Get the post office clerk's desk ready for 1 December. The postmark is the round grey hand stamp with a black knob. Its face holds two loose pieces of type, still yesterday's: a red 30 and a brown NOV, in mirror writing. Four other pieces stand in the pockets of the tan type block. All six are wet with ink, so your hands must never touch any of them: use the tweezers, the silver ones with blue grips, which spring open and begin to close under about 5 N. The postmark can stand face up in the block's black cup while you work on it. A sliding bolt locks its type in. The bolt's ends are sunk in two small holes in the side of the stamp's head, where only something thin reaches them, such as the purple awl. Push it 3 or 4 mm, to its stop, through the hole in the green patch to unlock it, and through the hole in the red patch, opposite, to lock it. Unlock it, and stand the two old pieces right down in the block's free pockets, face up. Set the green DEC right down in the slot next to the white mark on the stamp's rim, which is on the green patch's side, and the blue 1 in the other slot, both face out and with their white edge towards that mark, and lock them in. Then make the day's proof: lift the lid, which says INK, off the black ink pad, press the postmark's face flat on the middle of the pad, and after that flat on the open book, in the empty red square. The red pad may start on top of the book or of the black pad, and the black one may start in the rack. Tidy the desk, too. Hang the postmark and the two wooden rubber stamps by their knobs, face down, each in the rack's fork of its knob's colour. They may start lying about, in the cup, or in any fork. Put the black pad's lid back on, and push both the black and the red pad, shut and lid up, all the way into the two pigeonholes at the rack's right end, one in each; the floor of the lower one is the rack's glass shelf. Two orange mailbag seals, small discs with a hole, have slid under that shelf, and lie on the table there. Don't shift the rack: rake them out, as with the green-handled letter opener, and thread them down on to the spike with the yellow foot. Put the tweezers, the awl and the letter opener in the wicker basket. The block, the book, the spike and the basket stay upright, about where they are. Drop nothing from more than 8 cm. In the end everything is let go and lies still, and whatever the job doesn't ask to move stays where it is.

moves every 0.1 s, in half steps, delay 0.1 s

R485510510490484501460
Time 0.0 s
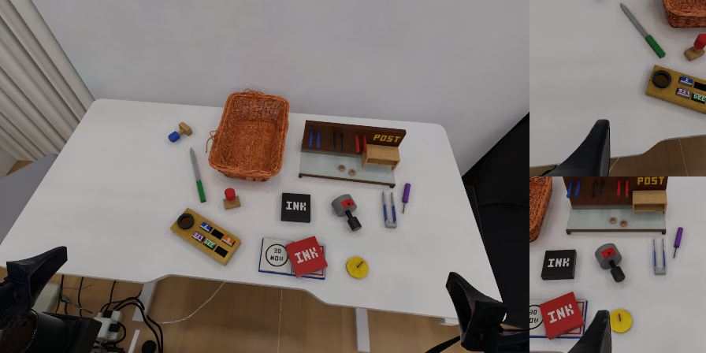C556 R570583269502561579600501496100 L428586280517566574598497480100

R470522520480470500460
R448540538458452499463
R432550552443442495482
R421558562439442491493
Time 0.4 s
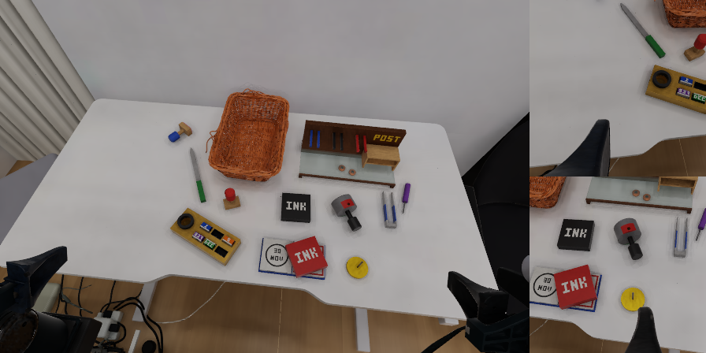C556 R563589273487578561598502518049 L428586280517566574598497480100

R437538550461458491500
R430538557462464488500
R418550574464466484500
R398566591464460482500
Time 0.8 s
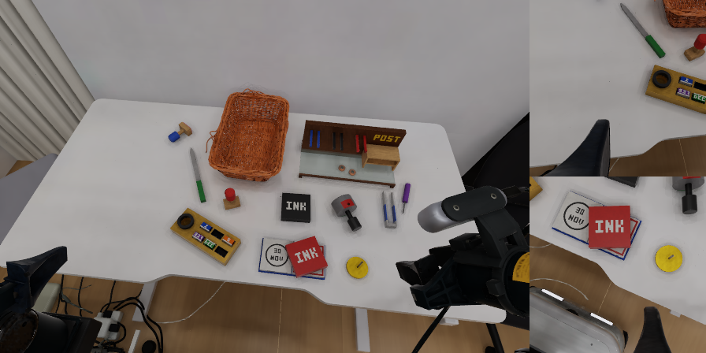C556 R552599281482593531591504541048 L428586280517566574598497480100

R385574596476462487500
R381576599487468489500
R379578599497474494500
R377576601504478500500
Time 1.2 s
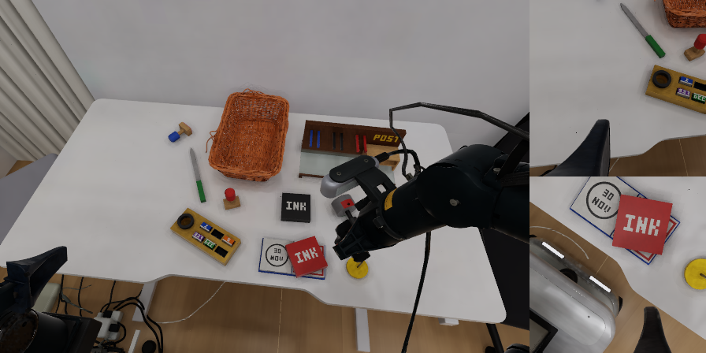C556 R533613296486598513582505557048 L428586280517566574598497480100

R379576601511480505500
R379576601515482506500
R379578599519484510500
R379578599522484512500
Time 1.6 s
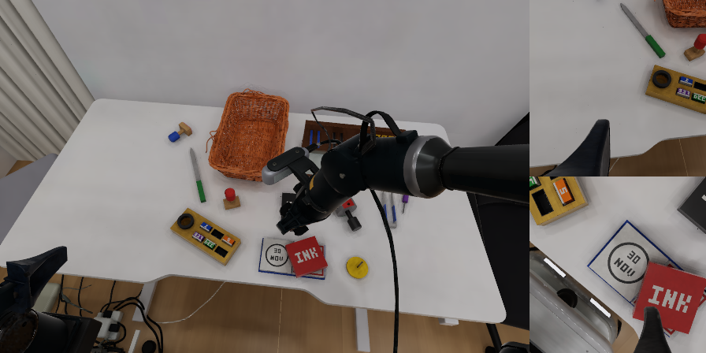C556 R514627311482597516577503564048 L428586280517566574598497480100

R381580599522486514500
R381580599524488513500
R386578592524488515500
R392574587524490517500
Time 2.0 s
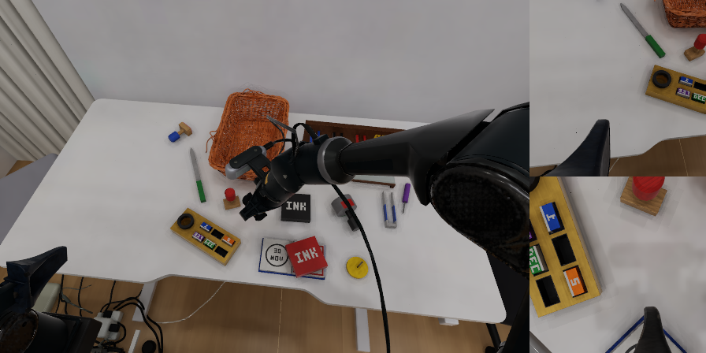C556 R498640325476594523573502568048 L428586280517566574598497480100

R411546569522492516500
R430518553520494516500
R455498529513496511500
R472492517511496507500
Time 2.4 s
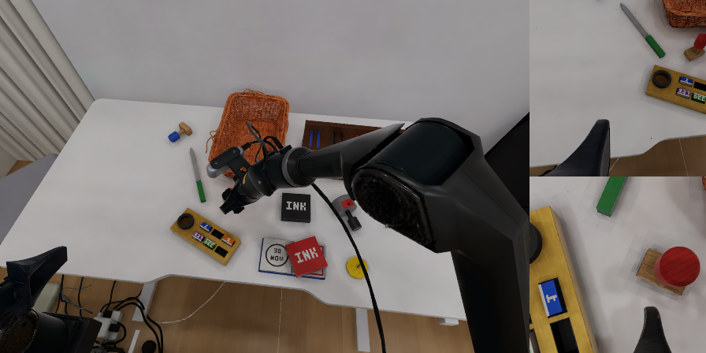C556 R486649335469590532571500571048 L428586280517566574598497480100

R483494508506498503500
R487496506
R488496503
R488496503
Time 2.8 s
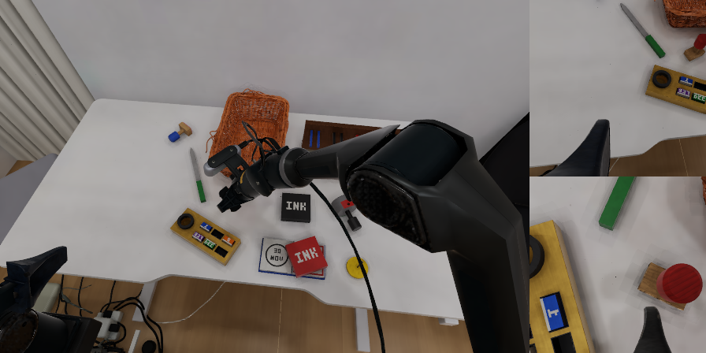C556 R485649337468588533570499571048 L428586280517566573598497480100

R490496503
R494496503
hold
hold
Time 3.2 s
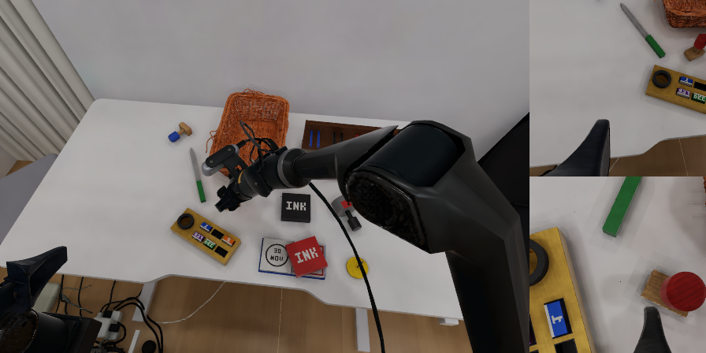C556 R483648337467588534570499571048 L428586280517566573598497480100

hold
R491520509
R482538516
R480548520
R482548518
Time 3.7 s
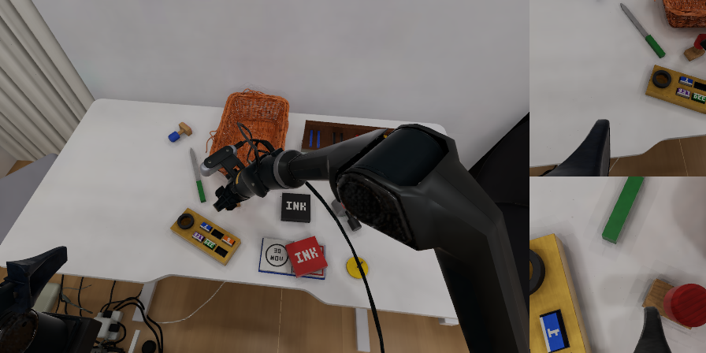C556 R481653339466588535570499571048 L428586280517566573598497480100

R487530512
R495512505
R498502500500500502485
R500498500500500502485
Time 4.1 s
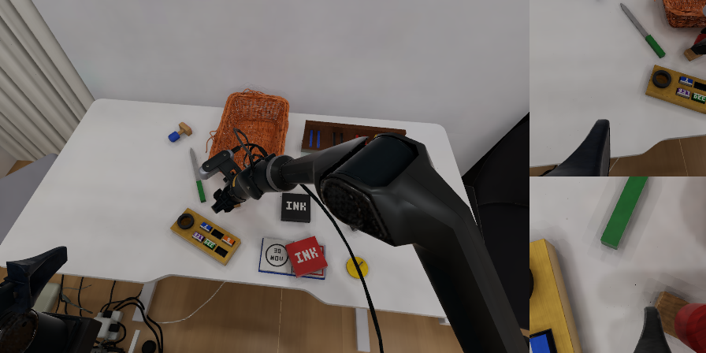C556 R480657341466588534570499571041 L428586280517566573598497480100

R500500500500498500492
hold
hold
hold
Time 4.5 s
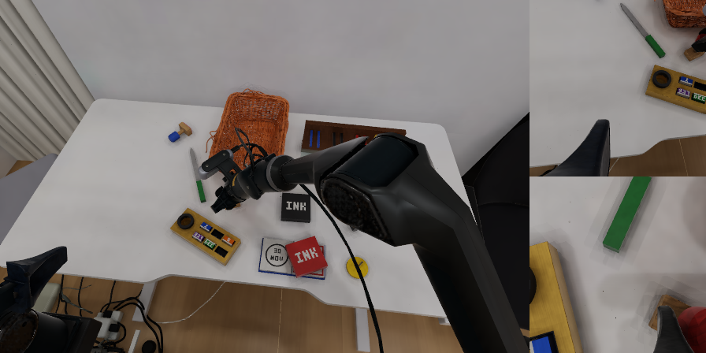C556 R479656341466587535570499572033 L428586280517566573598497480100

R504500500498500500480
R504500500500500500480
R504502500500500500488
R504502502500502498488
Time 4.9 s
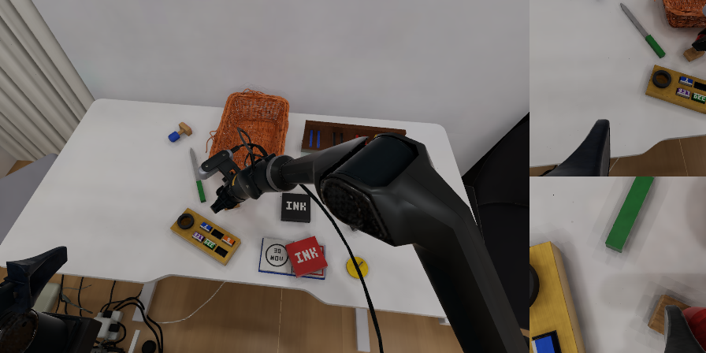C556 R479656340465587534569499572025 L428586280517566573598497480100

R504500502500502500488
hold
hold
hold
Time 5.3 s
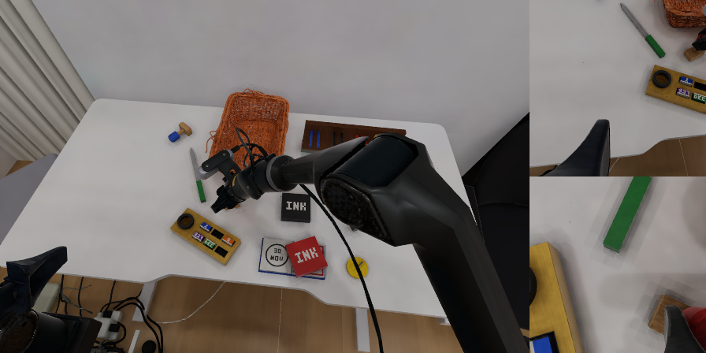C556 R479657341466587534570499572025 L428586280517566573598497480100

hold
R502480498
R504458498
R546442480487516495490
R589436465477530491490
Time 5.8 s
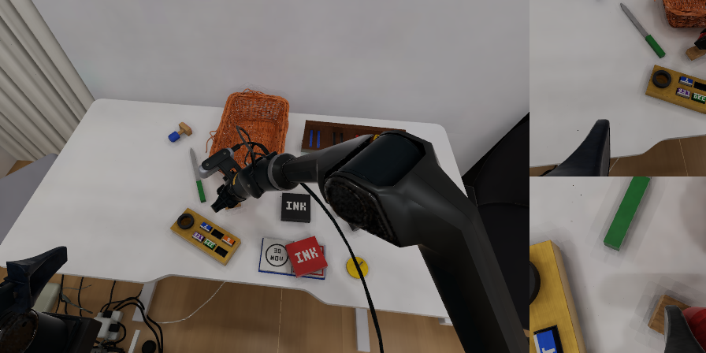C556 R481652339466588534570500571025 L428586280517566573598497480100

R627438451471550489490
R647440446468560488490
R658444453473572489490
R662446461477580489490
